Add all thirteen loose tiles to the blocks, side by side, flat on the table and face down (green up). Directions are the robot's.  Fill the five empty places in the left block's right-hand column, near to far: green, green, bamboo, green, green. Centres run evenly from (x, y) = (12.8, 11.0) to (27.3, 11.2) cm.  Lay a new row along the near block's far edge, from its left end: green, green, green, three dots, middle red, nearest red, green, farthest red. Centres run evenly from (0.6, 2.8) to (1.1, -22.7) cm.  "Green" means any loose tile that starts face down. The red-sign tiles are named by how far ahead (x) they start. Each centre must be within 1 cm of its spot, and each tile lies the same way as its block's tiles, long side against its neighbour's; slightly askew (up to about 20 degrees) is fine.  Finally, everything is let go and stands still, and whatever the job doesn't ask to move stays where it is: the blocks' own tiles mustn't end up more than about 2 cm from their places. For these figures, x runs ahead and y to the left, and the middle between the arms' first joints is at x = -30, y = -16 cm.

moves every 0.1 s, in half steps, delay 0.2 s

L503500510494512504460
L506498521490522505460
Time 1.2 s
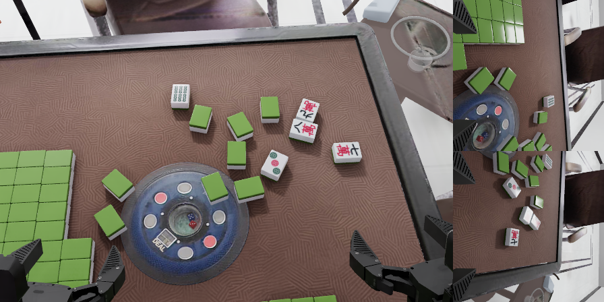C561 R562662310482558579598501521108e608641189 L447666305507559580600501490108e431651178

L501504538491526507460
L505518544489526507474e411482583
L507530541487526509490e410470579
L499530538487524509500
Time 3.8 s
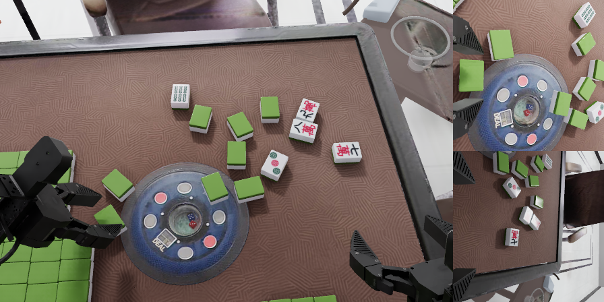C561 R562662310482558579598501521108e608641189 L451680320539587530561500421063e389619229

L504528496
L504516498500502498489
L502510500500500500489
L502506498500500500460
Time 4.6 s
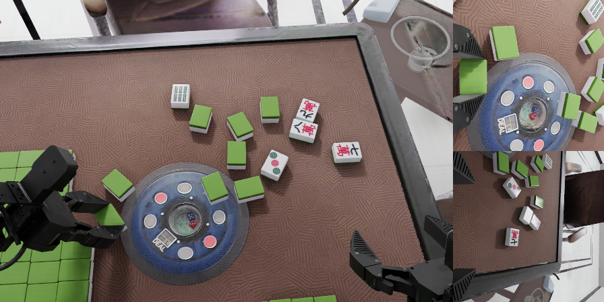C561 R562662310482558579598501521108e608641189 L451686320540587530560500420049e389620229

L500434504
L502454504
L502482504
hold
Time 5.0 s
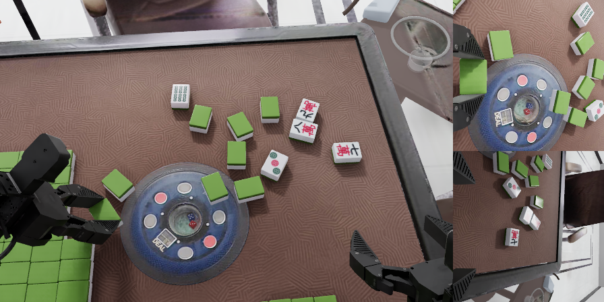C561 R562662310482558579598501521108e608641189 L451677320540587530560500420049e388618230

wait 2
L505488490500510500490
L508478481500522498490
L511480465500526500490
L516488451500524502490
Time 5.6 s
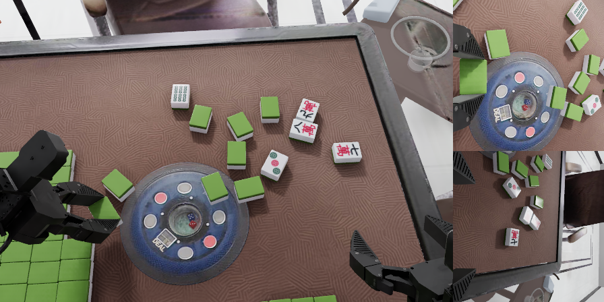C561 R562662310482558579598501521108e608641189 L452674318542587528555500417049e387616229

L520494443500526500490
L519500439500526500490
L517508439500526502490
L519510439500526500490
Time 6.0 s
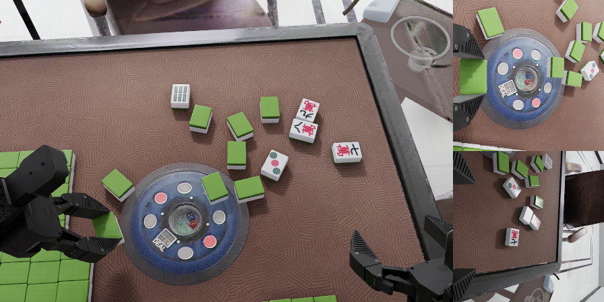C561 R562662310482558579598501521108e608641189 L456672309546586520539500408049e384610226

L519514441498524500490
L517518441498524502490
L515522455500526500490
L510528469500526500490
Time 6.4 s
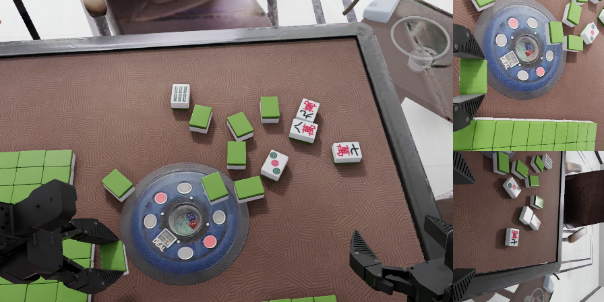C561 R562662310482558579598501521108e608641189 L459673297549587511522500402049e382606222

L501540484498514500490
L502546494
L500544496
L502536498
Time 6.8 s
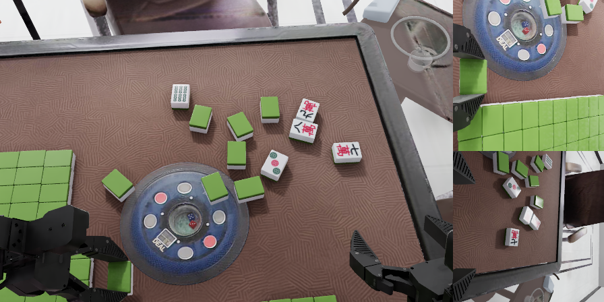C561 R562662310482558579598501521108e608641189 L461679292550587505508501400049e382607221

L500524498
L502516498
L502510500500500500514
L502506500500500500508
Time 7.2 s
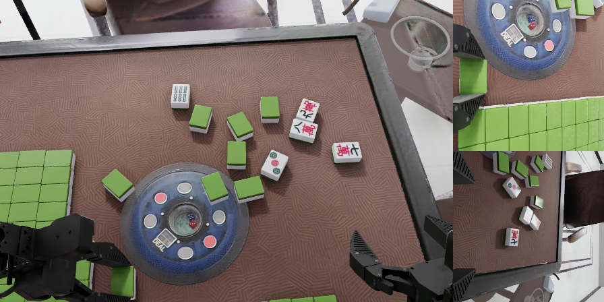C561 R562662310482558579598501521108e608641189 L461685292550587504508500400049e383610222

L500498500482500499507
L500490500466500497500
L507486509464498495500
L514488507462498497500
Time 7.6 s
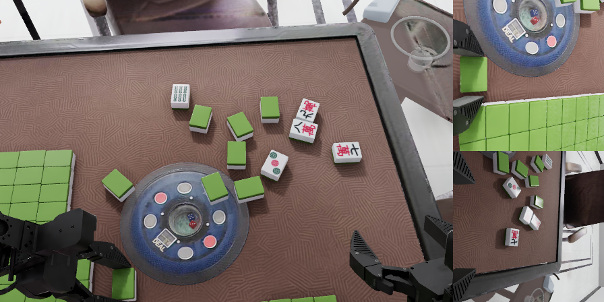C561 R562662310482558579598501521108e608641189 L461686290550586495507490401056e384613224

L511494493478498498500
L505498482
L500502474
L502502478
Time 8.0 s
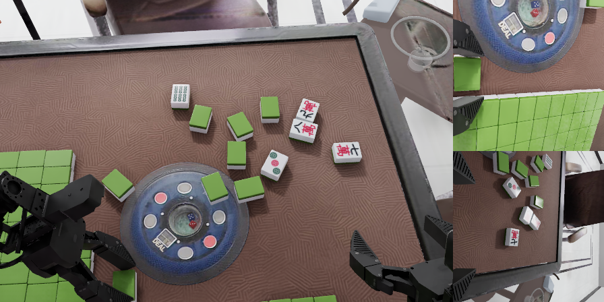C561 R562662310482558579598501521108e608641189 L463683290552583479508471405056e389618232

L501498488
L498492496
L498470504510500501500
L497450510520500502500
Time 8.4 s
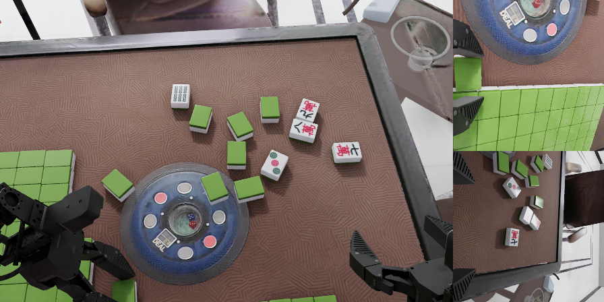C561 R562662310482558579598501521108e608641189 L463683286552583479508471405056e387616229

L497466508516500501500e489488483
L500490500e500504494
L502502496
hold
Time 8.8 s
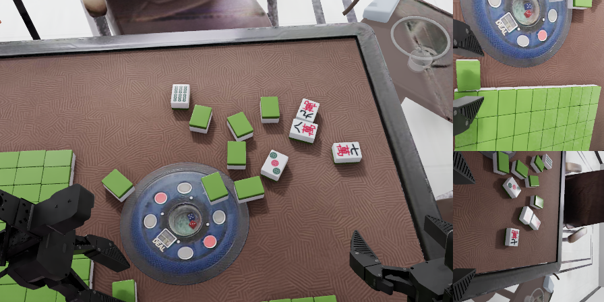C561 R562662310482558579598501521108e608641189 L462677288551585487508480402056e385613227

hold
R483492509498500500460 L499490510500494502506
R467484518498500500460 L498480520502488502506
R447482534500498500460 L497476540506484500505
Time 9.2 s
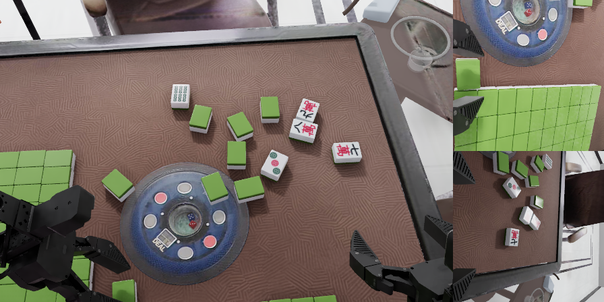C561 R562662310483559579598501521106e607642190 L462677288551585487509480403057e385614227

R437494537498498500473e477534591 L492482554506484502500
R431500539498498502490e485522585 L489488559504484502500
R433510537 L489492559504484500500
R431512535498496500500 L487496559504484502500
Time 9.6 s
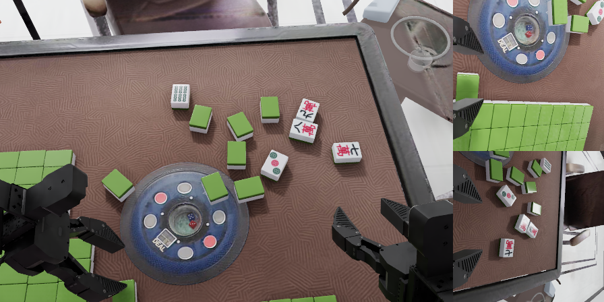C561 R552661315484561578598500520065e601650205 L461673296551586495520483404062e386614229

R431514535 L487498561504482502500
R433514535498498500500e481506563 L489500559504482502500
R433518533e487500563 L487504559504484502500
R435522533496496498500 L489504559506484502500
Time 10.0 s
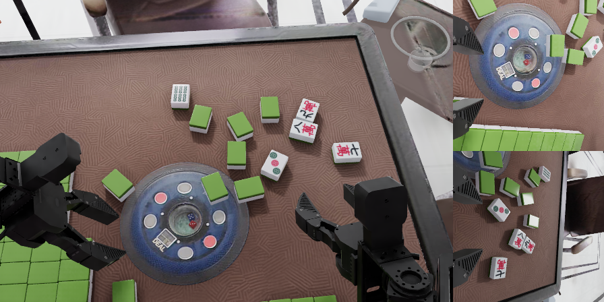C561 R540664322483562577598500521064e593654218 L459672308550587503531485406062e389617234

R437524531 L487506559504482502500
R439522533496498500500 L487508559504484502500
R440524529e476496548 L487510559504484502500
R450520526498498500500e489492545 L490512551504484502500
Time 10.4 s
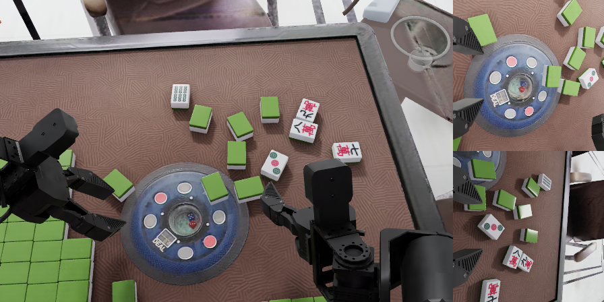C561 R527669329483564575597500522064e588654228 L456673320548587512542489410062e393620239

R460520521496498498500 L491512545504484502500
R479510512 L494508526502490500500
R481508509 L494504522502490500500
R481514511498498498500e506492525 L494508526504484502500
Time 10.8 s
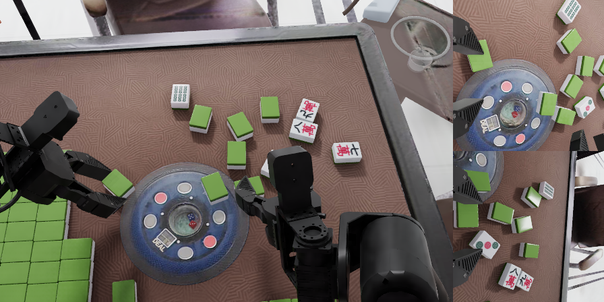C561 R518673334482566573597500523064e584653236 L454675330545587519552492415062e397623243

R477514510e508488531 L496510524504482502500
R487510511498498498500 L499508518504484500500
R492506503 L499504510502492500500
R492506503496500500500 L500506506502492500500
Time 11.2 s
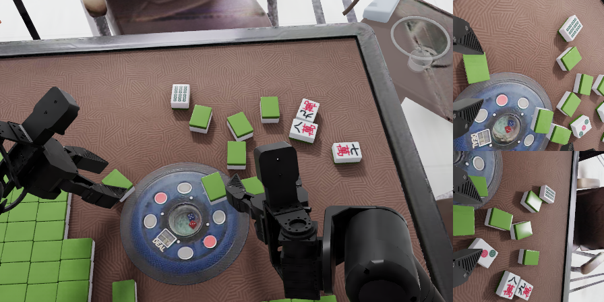C561 R515675336482567572597500524064e584652239 L453676335541587526561495421062e399625244

R490508503e504492520 L497506510504486502500
R494504506e514490521 L502506504502490500500
R498508504498498498500 L504504504502492500500
R496510504 L497508508504486502500
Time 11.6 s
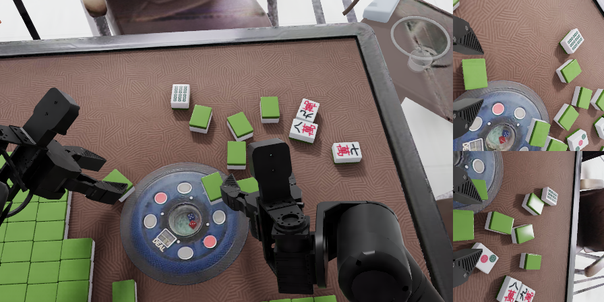C561 R513676336482569571597501524064e584652242 L453678336538587531567497426062e401628243

R496512504496498498500 L502510506504484502500
R494510502 L502512502504484500500
R496504502e507494513 L502506500502492500500
Re509494511
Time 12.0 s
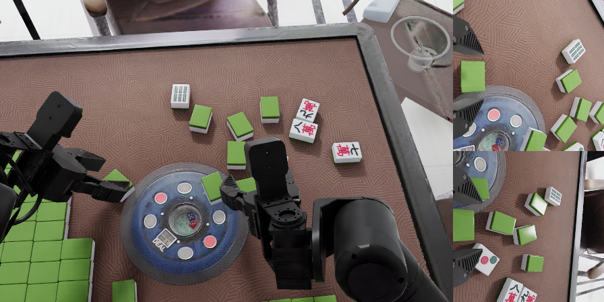C561 R512679337482570569597500525064e584651244 L452679338534587536574500433062e403631242

hold
hold
hold
R500510500498500500494 L502508502
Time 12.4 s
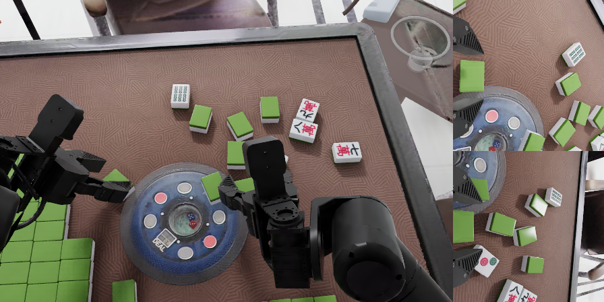C561 R512679337482570569597500525064e585650245 L453680338533587537575500434062e405633242

R500520502498500500494 L502516502500504500500
R500520502500500500495 L504518502
R502518500 L498518500
R500518496 L498518500
R500518496e512496503 L498518500
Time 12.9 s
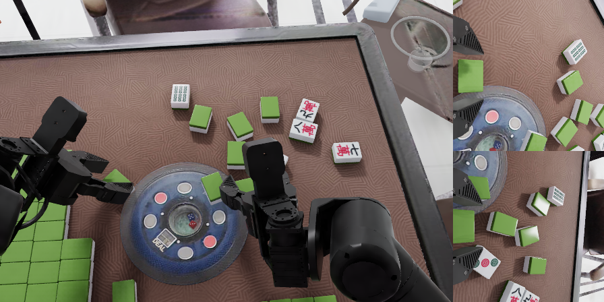C561 R512682338482570569597500525059e586650245 L453682338534587537574500433062e405634241

R500518498e514494505 L500518498
R502518500 L502520500
R500512500500500498494 L502514500500500500489
R500508498500500498494 L500510500500500500489
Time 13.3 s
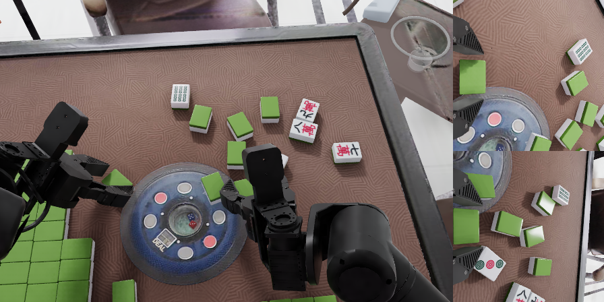C561 R512685337482571569597500525059e588650245 L453685338534587537574500433062e405634241

R500504500500500500460 L500504500500500500460
R498502500500500500460 L500502500500498500460
R500488500500500500460 L500488500500500500460
R500474500500500500460 L500474500500500500460e487482507
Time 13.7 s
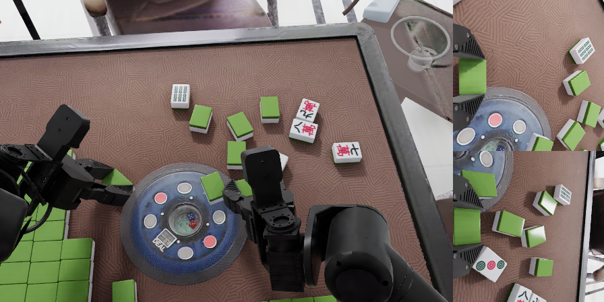C561 R512686337483571569597500525049e588649245 L453686338534587537574500433049e405634240

R498448502500500502460 L500450502502500500460e483474515
R498430504 L496434506
R498450506e498490520 L500456506
R498478506e505494510 L500482506
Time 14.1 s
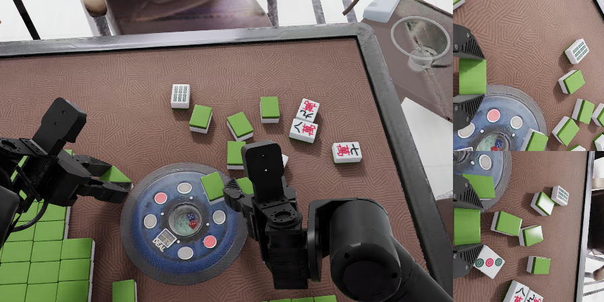C561 R512680336483572568597499525049e587649246 L453680337534587536574499433049e403632242

hold
hold
hold
R489488491502484500490 L496494496500490500490
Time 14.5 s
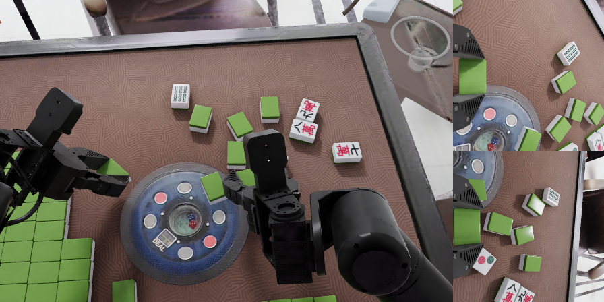C561 R512676337483571568597500525049e588647249 L453676338533587537574500433049e403631243

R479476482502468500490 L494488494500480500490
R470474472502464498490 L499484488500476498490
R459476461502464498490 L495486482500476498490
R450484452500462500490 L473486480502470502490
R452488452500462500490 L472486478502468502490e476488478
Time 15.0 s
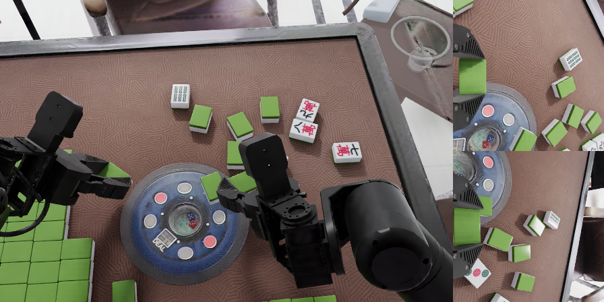C561 R507673332468571563589500545049e592645252 L454675336530587540581499442049e404632242

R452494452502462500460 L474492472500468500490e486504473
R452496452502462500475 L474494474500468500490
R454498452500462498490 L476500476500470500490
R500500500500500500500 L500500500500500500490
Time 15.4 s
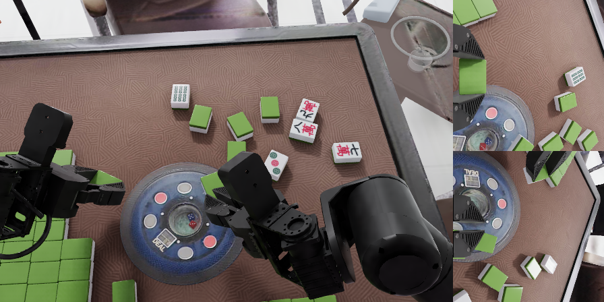C561 R496671321451571551573501568005e595642255 L450673331521587545591501458049e401631239

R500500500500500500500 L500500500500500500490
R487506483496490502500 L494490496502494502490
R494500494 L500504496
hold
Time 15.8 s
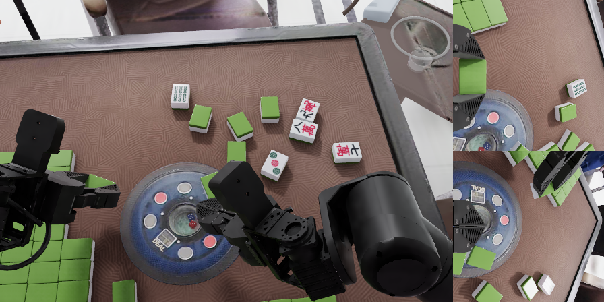C561 R492671317446571546566501575000e596640257 L448673329517587547593501464049e402633238

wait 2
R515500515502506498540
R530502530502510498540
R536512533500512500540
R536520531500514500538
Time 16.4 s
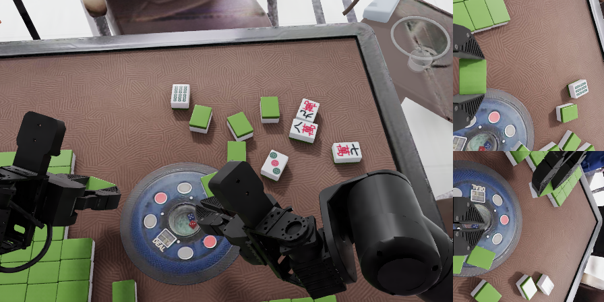C561 R493671319447571547567500575016e596640257 L448673329517587547594501465049e402634237

R521516516498508500526
R515516513498508500516
R517516515500510500506
R513514509500508500500
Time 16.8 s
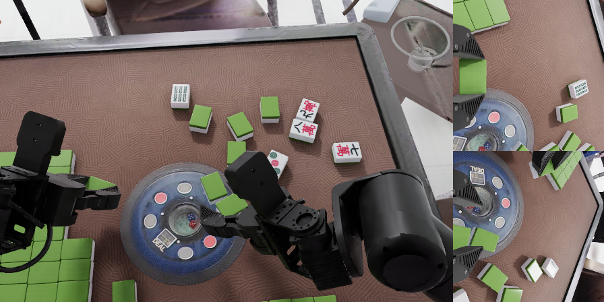C561 R499673324451571551572500570059e599640255 L448673329517587547594501465049e403634237

R512512507500508500500
R513512511500512500500
R508510507500508500500
R504510504500506500500
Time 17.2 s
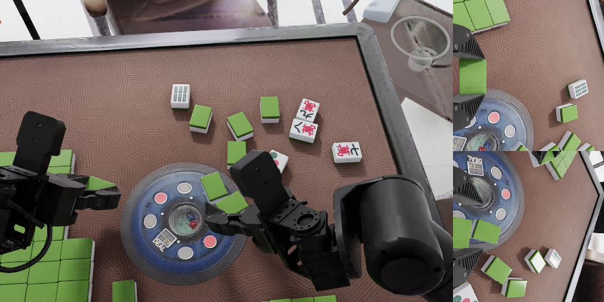C561 R501675326454571554576500565062e599641254 L448673329517587547594501465049e403634237

R506510506500510500500
R504510502498508500500
R504510502498508500500
R506510506500510500500
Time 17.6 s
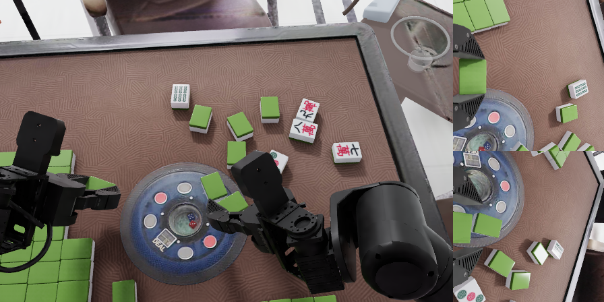C561 R502676327458570557580499560062e598642252 L448673329517587547594501465049e403634237

R504514502500512500500
R504516502500512500500
R498512498498506500500
R498506496
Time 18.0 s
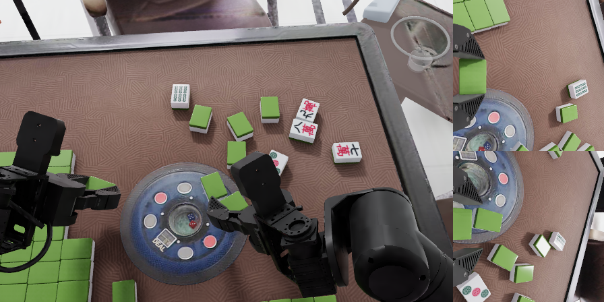C561 R504678329462570560584499554062e596644251 L448673329517587547594501465049e403634237

hold
hold
hold
R500520500
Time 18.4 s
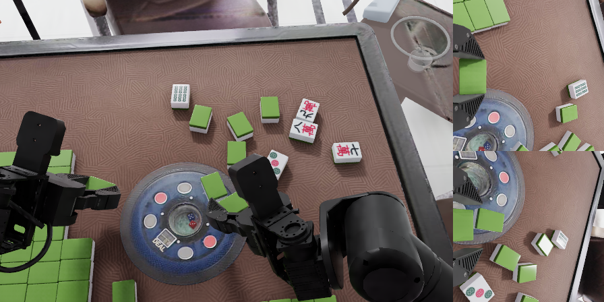C561 R503679328463571560585499553062e595645250 L448673329517587547594501465049e403634237

R500538500
R502542494
R502532494
R502518498500502500490
R502512498500502500490
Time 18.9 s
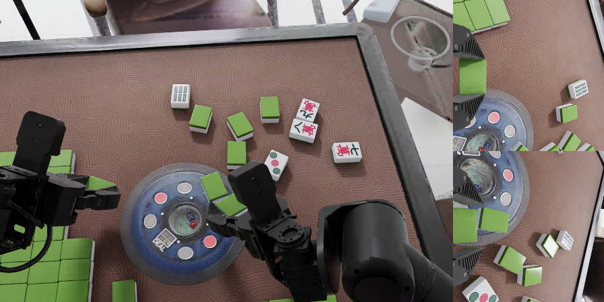C561 R503684328463571561585499553062e595645248 L448673329517587547594501465049e403634237

R502508498500500500460
R500504498500500500460
R502490498500500500460
R502476498500500500460
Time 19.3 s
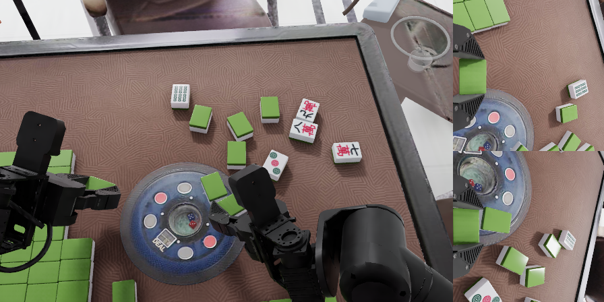C561 R503686328463570561585499552049e595646248 L448673329517587547594501465049e403634237

R500450502500500500460
R498432504
R495450508
R498480506
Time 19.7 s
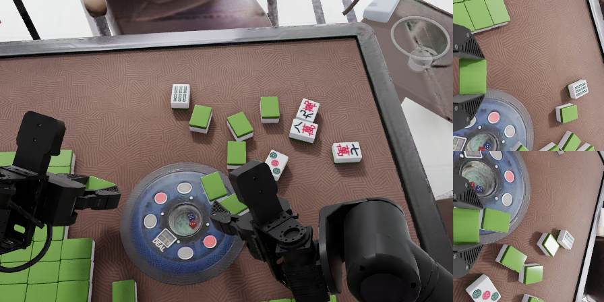C561 R504680327464572560585499552049e595645249 L448673329517587547594501465049e403634237

hold
hold
R485482487500484500490 L495498492500488500490
R470468474500468500490 L491494485500474498490
R460468467502464500490 L488506473498472498490
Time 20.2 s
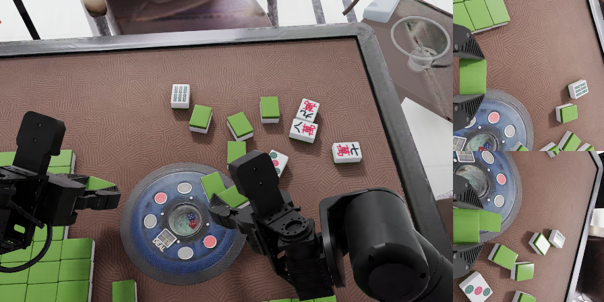C561 R503676327462571559584500554049e594644251 L448673329516587548594501467049e402634236

R455480458502464500490 L481514466498472500490e462482447
R450490452502462500490 L483518463498472500490e464484445
R451492454502462498490 L483522459498474502490
R452496452502464498490 L491526463498474500490
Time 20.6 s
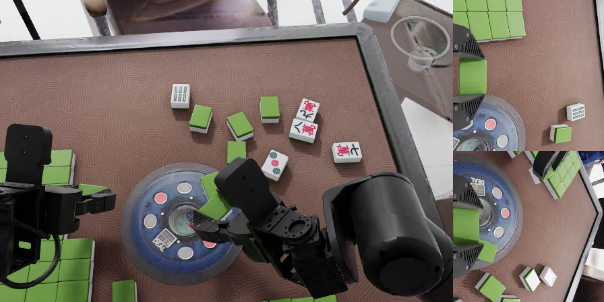C561 R493671319447571547567501574049e596640256 L445673325506586550599500488049e399634229

R451498454502464500490 L490526471500472500490
R452502452502462500490 L499518482498486498490
R451504454502464498490 L505508490e485484493
R452508452502464498490 Le478476500
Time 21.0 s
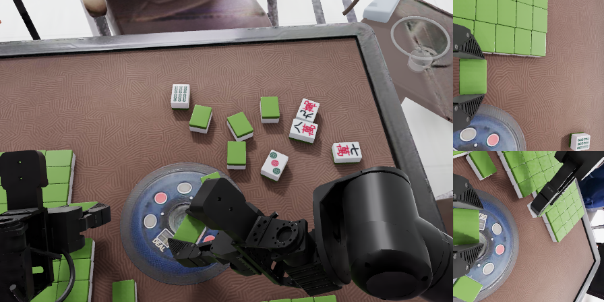C561 R483671308436570531544501590049e597636262 L442677319496587550600500507049e398636221

R450510452502462500490
R457516457502462498490 L504500496
R463520463502464498490
R472524474500464498490
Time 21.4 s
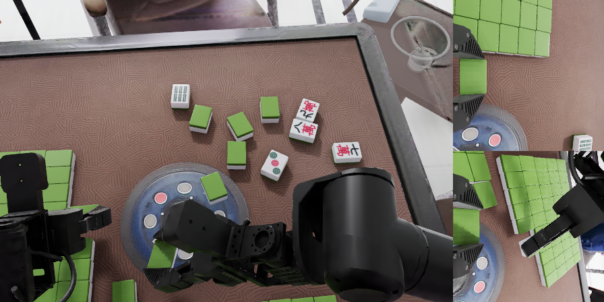C561 R472672298430570513518500598049e595630268 L442678319496587549600500508049e396634220

R481530483500464498490 Le484482499
R492540497502480498490 L502520498e488486495
R498548502 L502540498
R494544498 L505546486
